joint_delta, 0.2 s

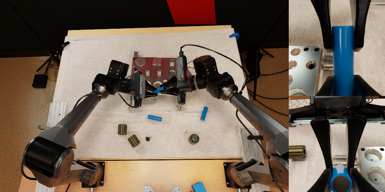R joints 24 86 -56 23 -56 -49, 300 -6 186, 1 91 -42, 100 -1 -1, 18. L joints -21 91 -57 33 52 49, 300 32 155, -1 -85 -53, -100 1 1, 18. Camera -5 25 870, 38 6 -92, 0 -100 -6

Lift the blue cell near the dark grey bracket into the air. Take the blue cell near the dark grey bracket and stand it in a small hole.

R500501499500500500482 L500500500500501500524
